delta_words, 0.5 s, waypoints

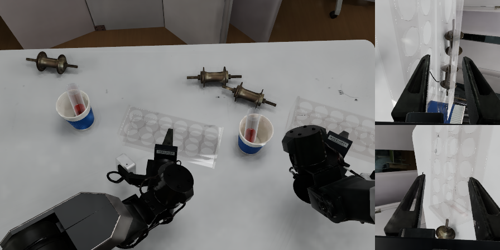R 323 642 265, 59 50 64, -18 85 -50, 47. L -42 685 296, 7 32 94, 8 -94 32, 36. Camera 755, 0 90 44, 100 0 0

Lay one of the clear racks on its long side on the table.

R right 0 tipaway 0 open 1 L left 1 down 2 away 3 tipaway 0 close 1
